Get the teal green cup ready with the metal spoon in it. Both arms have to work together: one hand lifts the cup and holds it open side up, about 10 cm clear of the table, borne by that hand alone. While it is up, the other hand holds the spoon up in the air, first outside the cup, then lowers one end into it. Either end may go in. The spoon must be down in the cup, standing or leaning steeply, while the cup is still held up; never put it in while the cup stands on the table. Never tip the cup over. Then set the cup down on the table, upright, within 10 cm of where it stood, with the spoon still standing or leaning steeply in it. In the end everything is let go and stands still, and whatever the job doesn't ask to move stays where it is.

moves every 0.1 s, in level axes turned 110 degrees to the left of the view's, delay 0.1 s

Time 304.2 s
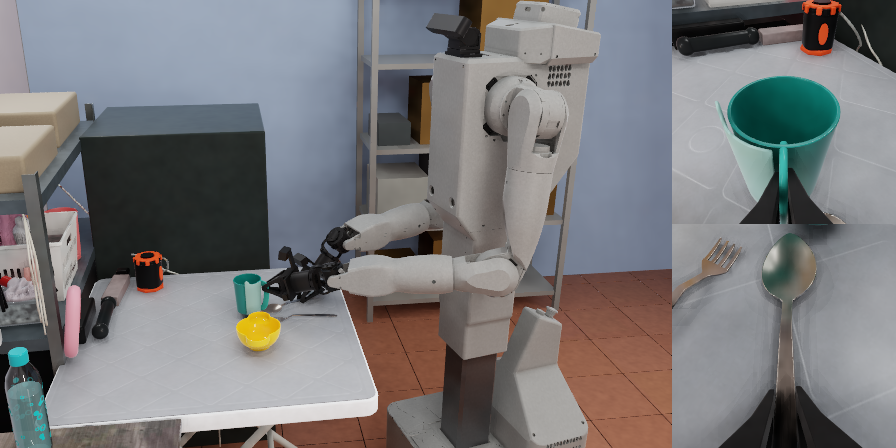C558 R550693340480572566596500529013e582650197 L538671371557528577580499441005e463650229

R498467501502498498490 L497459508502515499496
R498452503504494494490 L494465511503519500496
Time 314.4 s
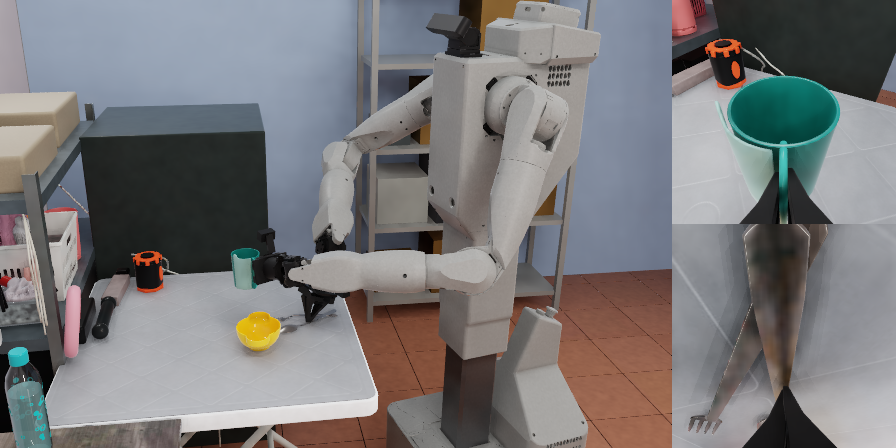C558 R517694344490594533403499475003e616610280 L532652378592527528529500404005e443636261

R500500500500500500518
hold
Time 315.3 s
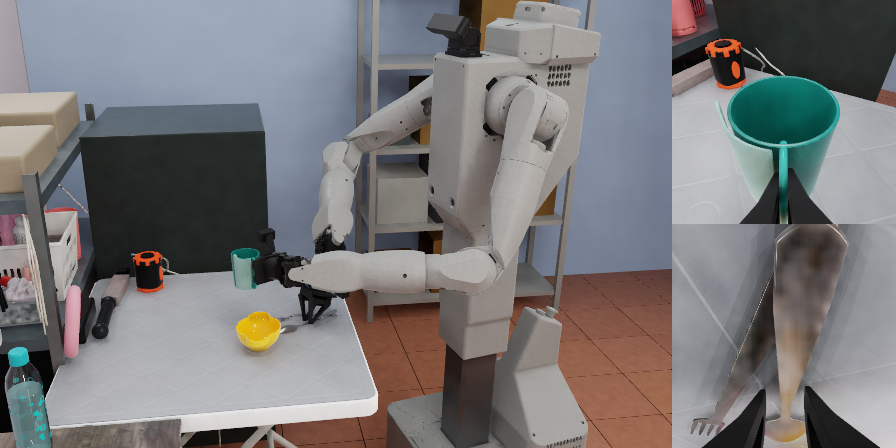C558 R518694344491594533403499475023e615611280 L532652378592527528529500404005e443636261

R499503499
R499503499
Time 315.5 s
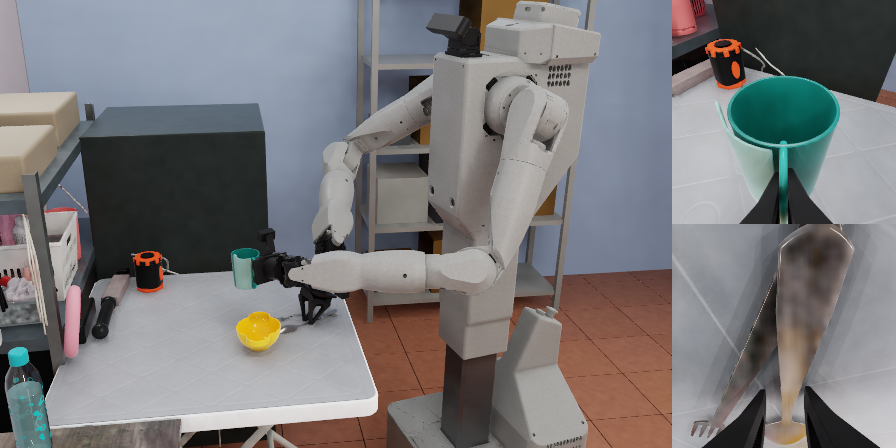C558 R518695344491594533403499475023e615611280 L532652378592527528529500404005e443636261

R499502499e499506496
R499502499e499506496
R499504497
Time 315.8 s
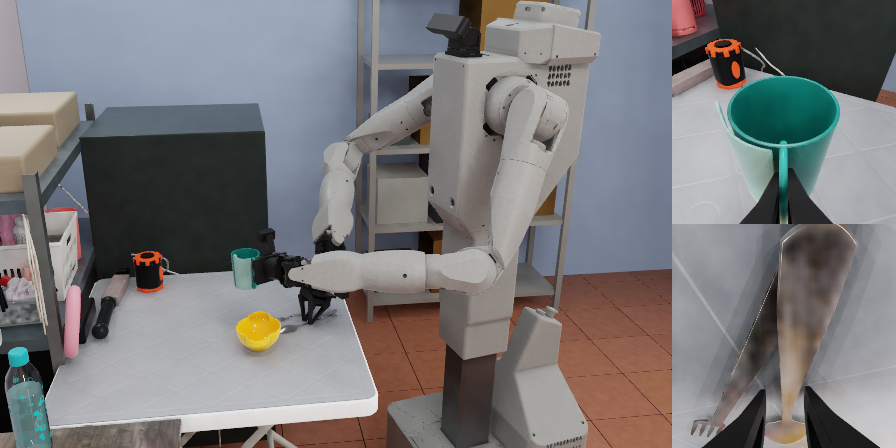C558 R518695345490594534403499475024e615611279 L532652378592527528529500404005e443636261

R499502498
R499502499
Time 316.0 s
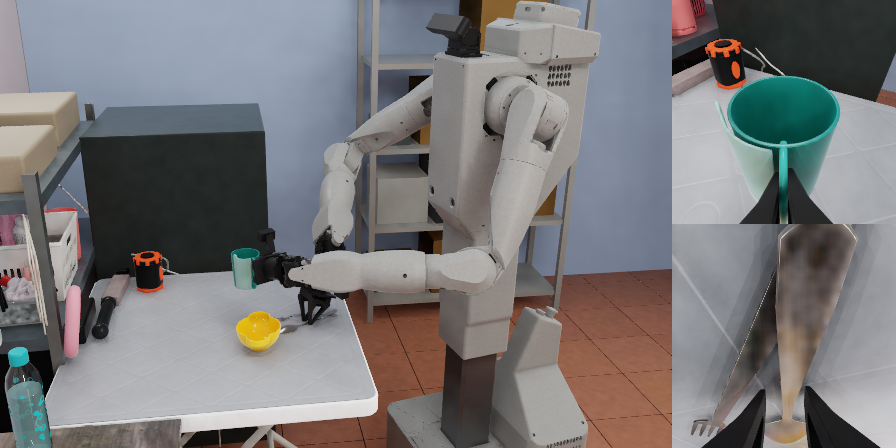C558 R517695345490594534403499475024e615612279 L532652378592527528529500404005e443636261

R499502499
R499502498
R500501499
R500502499
R500502499500500500476
R499502499500500500476
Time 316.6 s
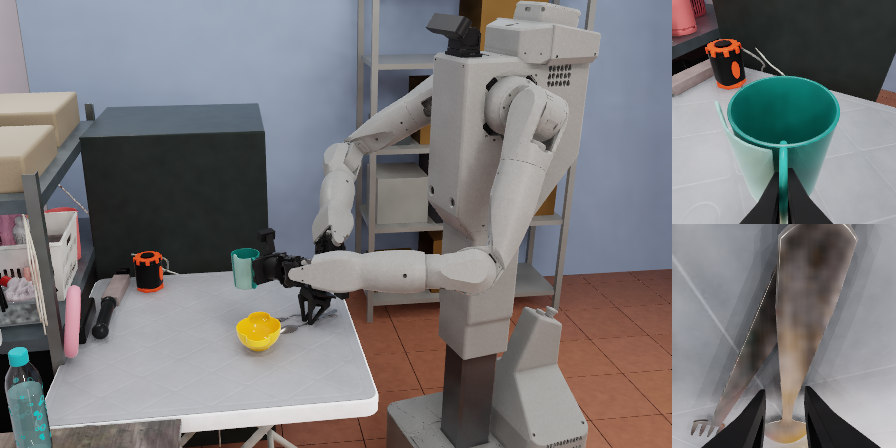C558 R517695344489594534403498475011e615612279 L532652378592527528529500404005e443636261

R501502499499500499490
R502502499499500499492
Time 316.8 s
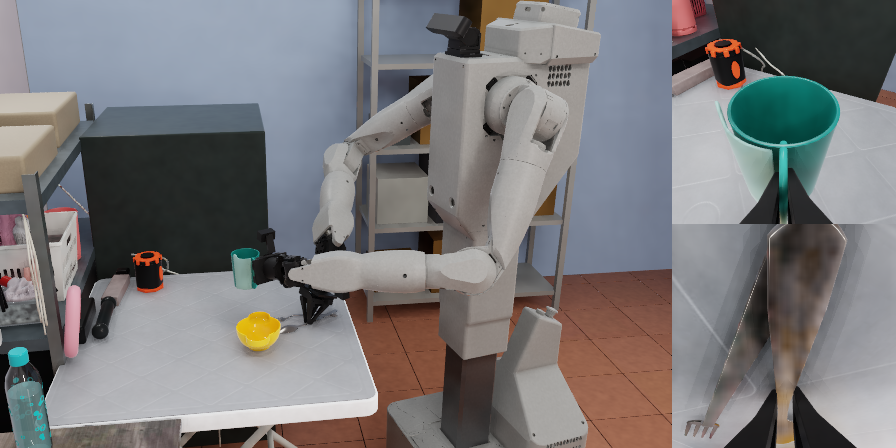C558 R516695344489594534403498474010e615612279 L532652378592527528529500404005e443636261

R503502500500500499492
R502501500500500500492
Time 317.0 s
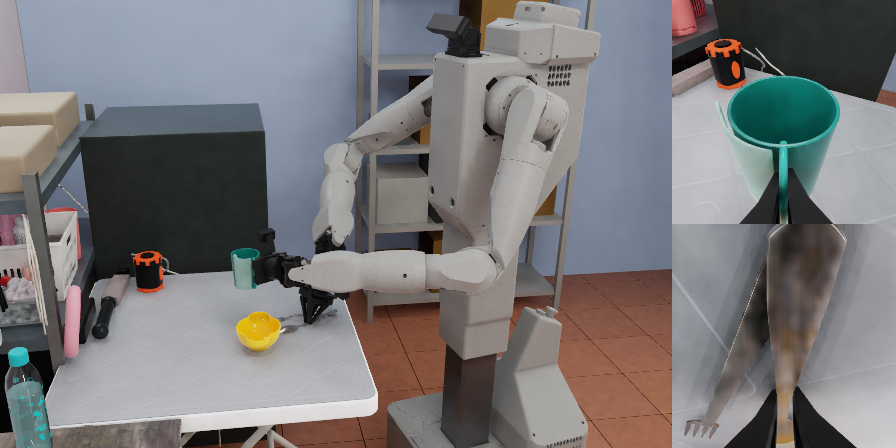C558 R516695344490594534403499474010e615612279 L532652378592527528529500404005e443636261

R502502499
R501501499
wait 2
R500497499
R500493499
R500484499
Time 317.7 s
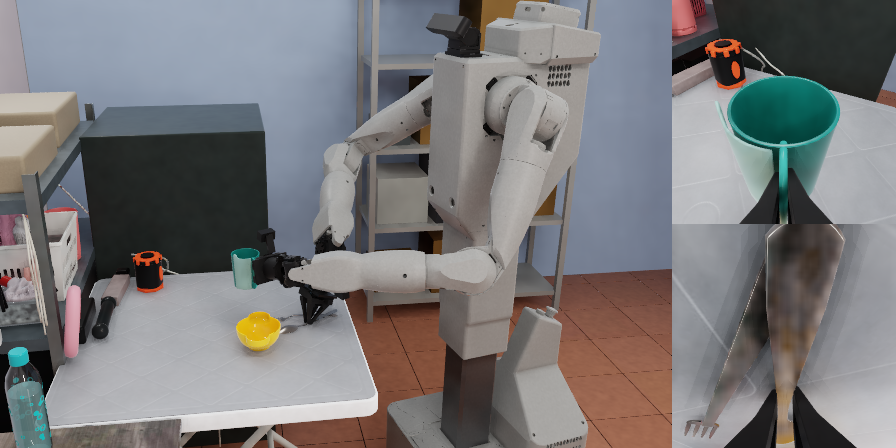C558 R517695344490594533403499474010e615612279 L532652378592527528529500404005e443636261

R500476501
R499476503
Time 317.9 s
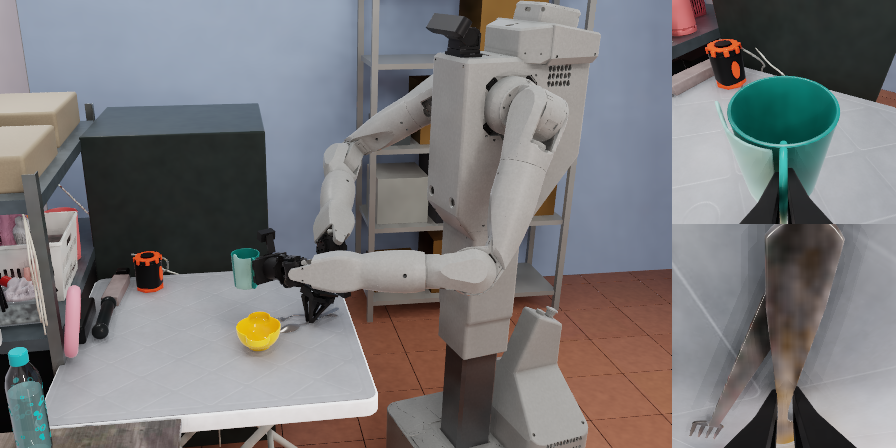C558 R517694342491594532403499474010e616611279 L532652378592527528529500404005e443636261

R499479506
R499486506
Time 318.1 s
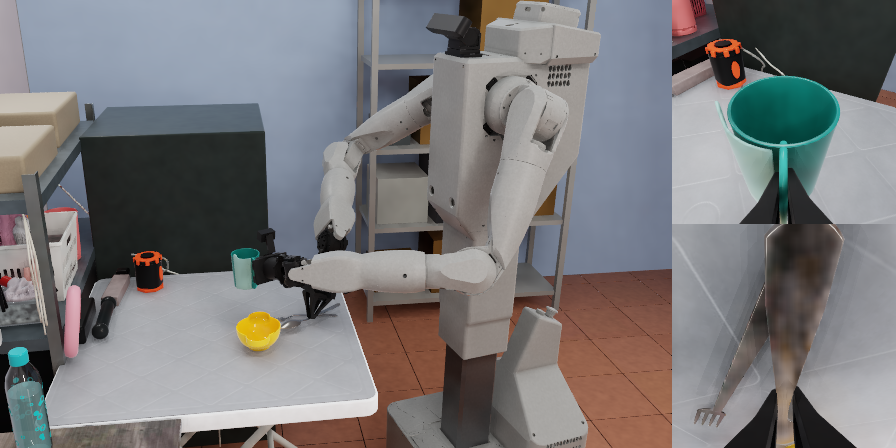C558 R517690342490594532403499474010e617611279 L532652378592527528529500404005e443636261

R499491504
R499494503
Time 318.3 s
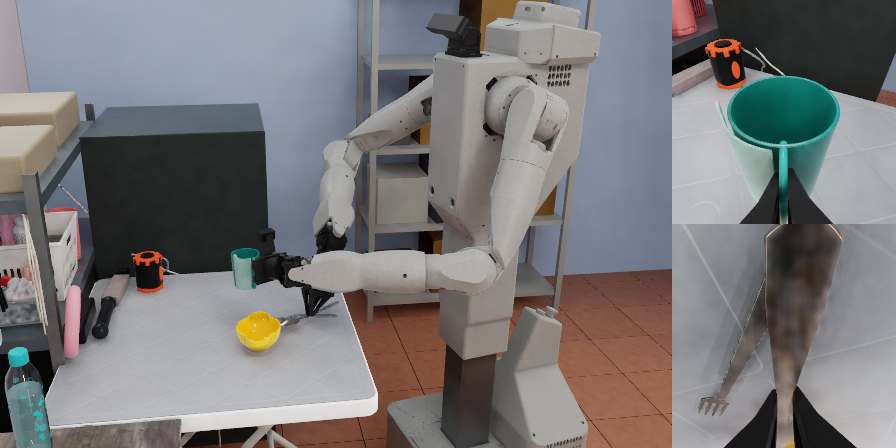C558 R517689343490594532403499474010e617610279 L532652378592527528529500404005e443636261

R498494503
R498494503
R499494503
R499494503
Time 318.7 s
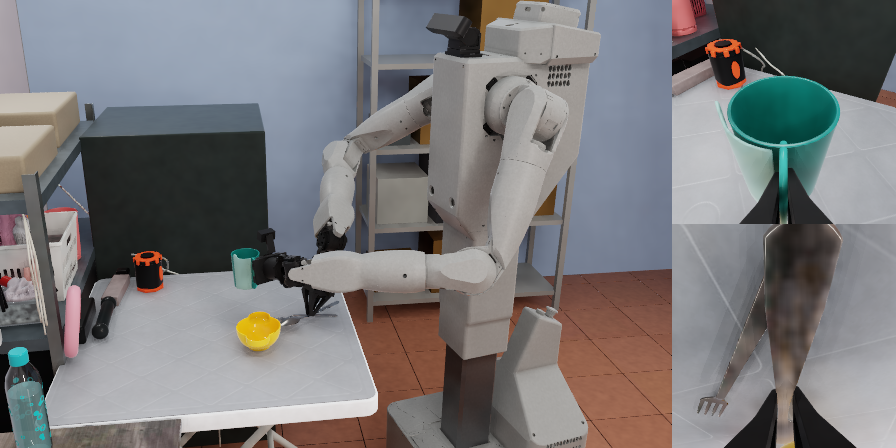C558 R517689343490594532403499474010e617610279 L532652378592527528529500404005e443636261

R500496503
R500498502
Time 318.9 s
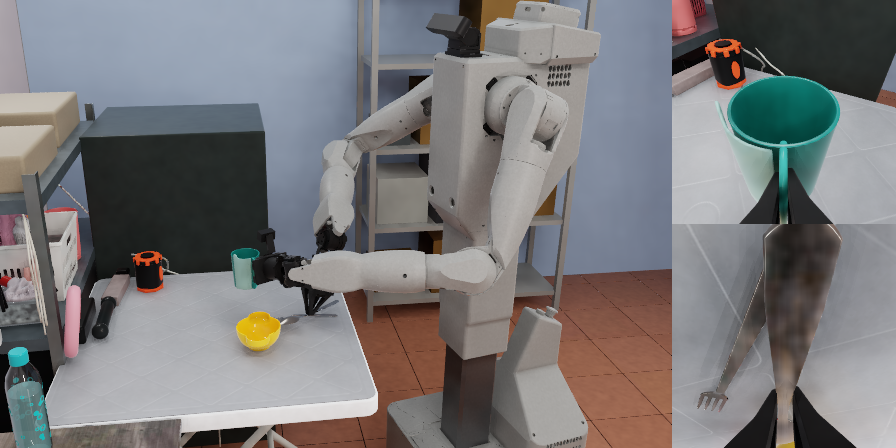C558 R517688343490594533403499474010e617610279 L532652378592527528529500404005e443636261

hold
hold
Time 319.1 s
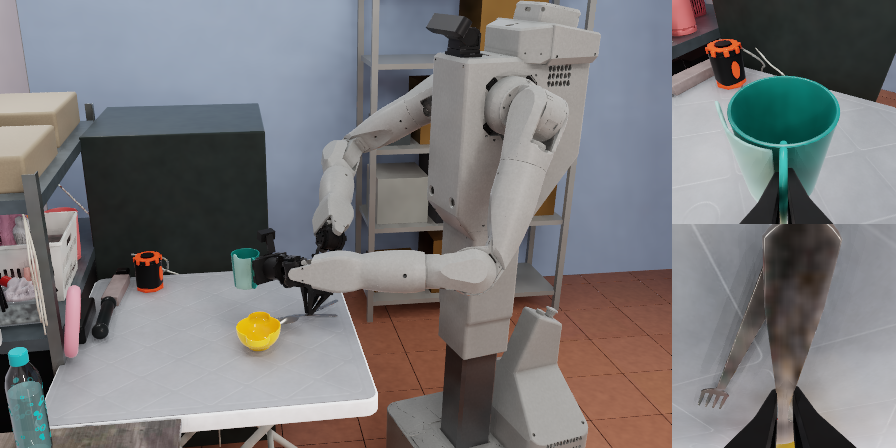C558 R517687343490594533403499474010e617610279 L532652378592527528529500404005e443636261

hold
R501498499499501499492
R502495497499502499492
R502490493496505498492
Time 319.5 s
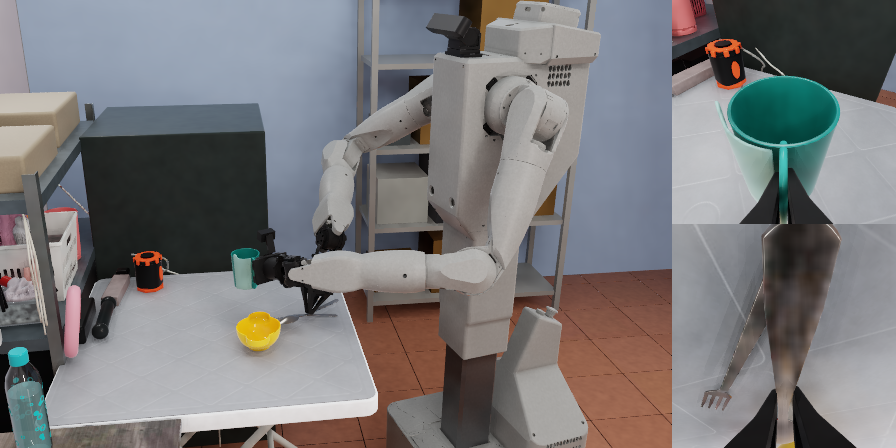C558 R518687343492594532403500475009e617610279 L532652378592527528529500404005e443636261

R505487490493507498492
R508484485489510498492
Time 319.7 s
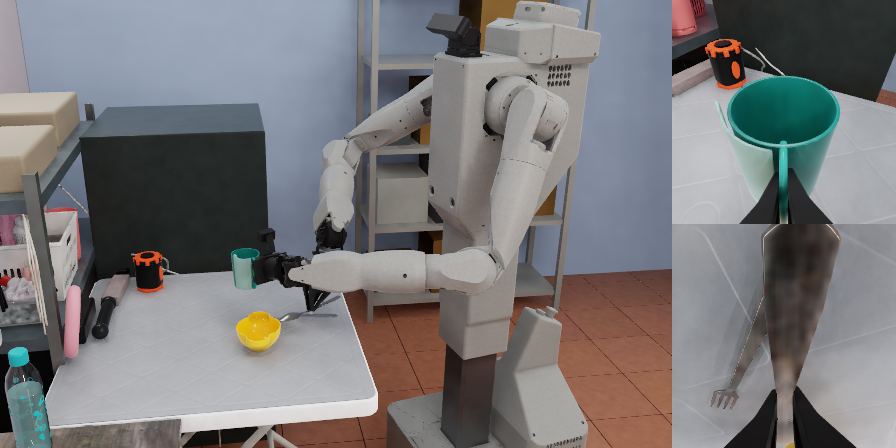C558 R519685341494596528402501479009e617609279 L532652378592527528529500404005e443636261

R511482480486513497492
R513478478483517499492
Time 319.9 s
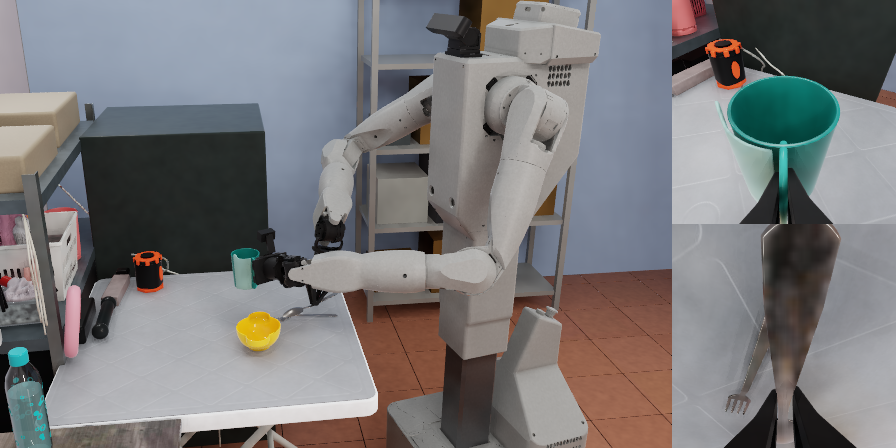C558 R521682337499598520401501487009e618609280 L532652378592527528529500404005e443636261

R514475476481519502492
R515471480482522506492
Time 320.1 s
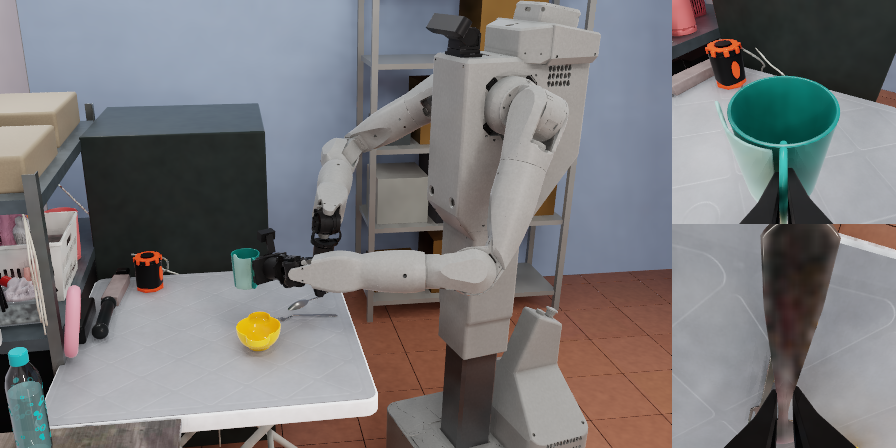C558 R523676333500600506400500500009e619608280 L532652378592527528529500404005e443636261

R517469484483524507492
R516466490484525508492
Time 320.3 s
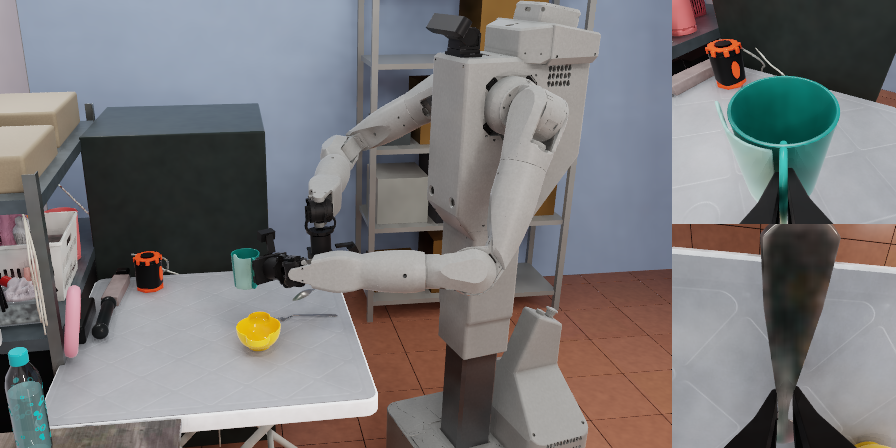C558 R525669329495600494402496517009e622607279 L532652378592527528529500404005e443636261

R513463495486526509492
R509457504488527510492e522482496
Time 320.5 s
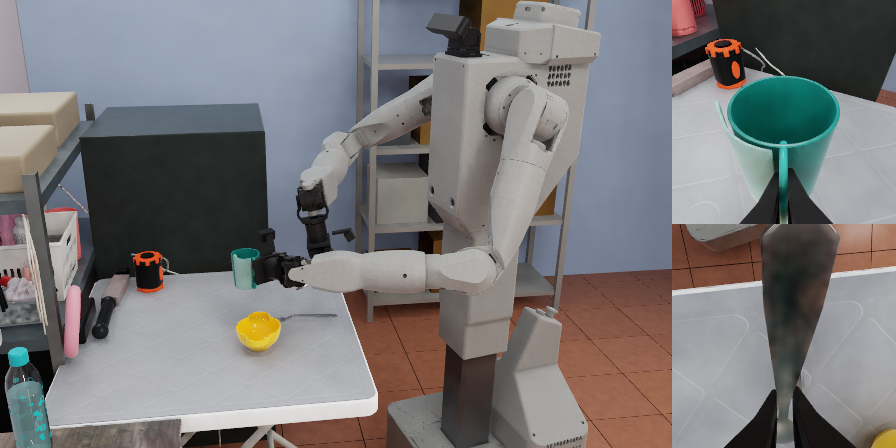C558 R528659328483597482409492540009e627604277 L532652378592527528529500404005e443636261

R507453509489528509492e521479499
R507448517491529508492
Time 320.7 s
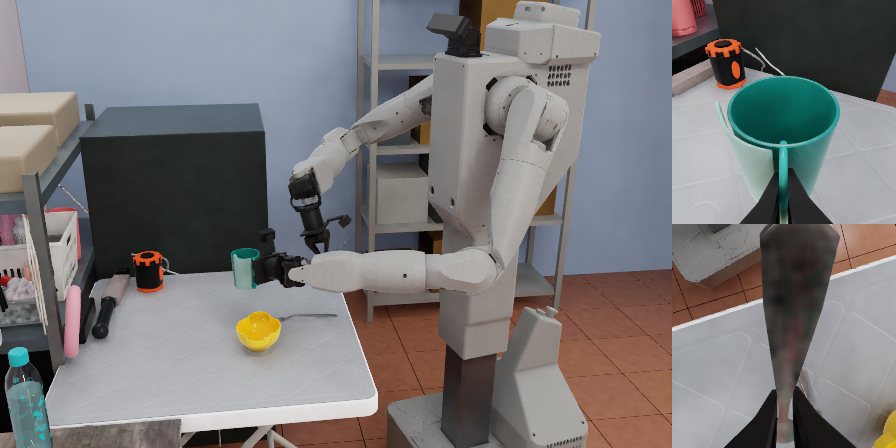C558 R529653327475594478416491554009e630602276 L532652378592527528529500404005e443636261

R504442522493529509492
R503447522493529510492
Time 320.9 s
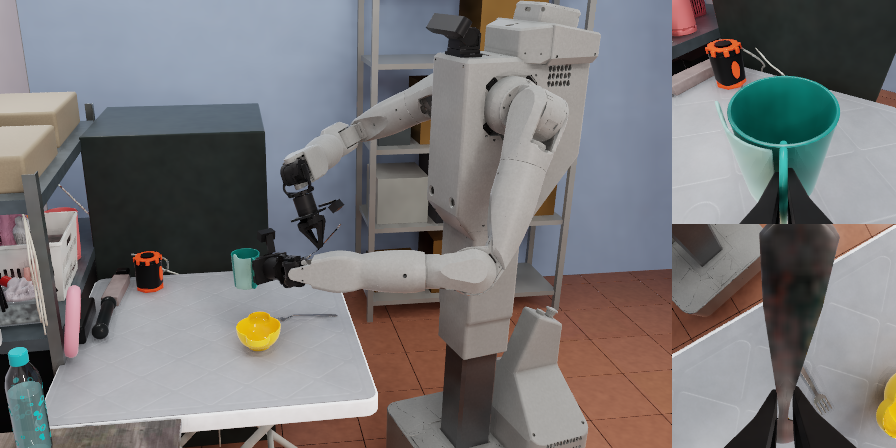C558 R530641332465591478430490571009e633599275 L532652378592527528529500404005e443636261

R504453520492528511492
R505461525493528511492
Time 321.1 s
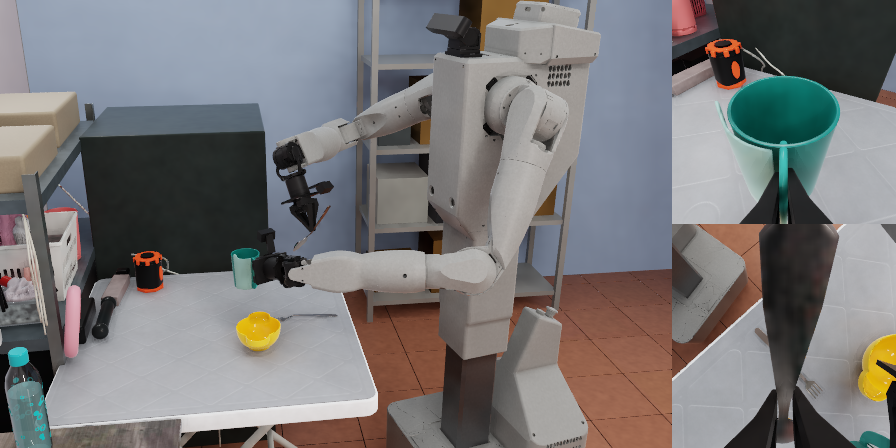C558 R530628337453587482448489585009e636597275 L532652378592527528529500404005e443636261

R506467531493528511492
R506476539493528512492
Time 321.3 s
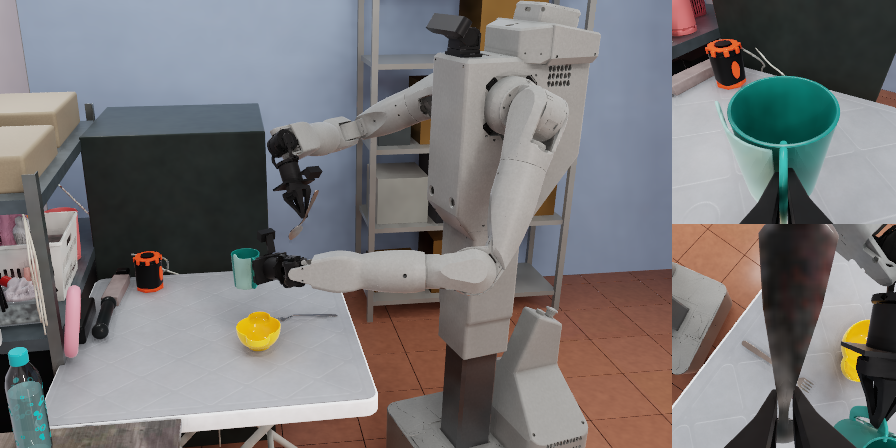C558 R532617344441580491472490595009e638596273 L532652378592527528529500404005e443636261

R506483545494528513492
R506492551495527513492
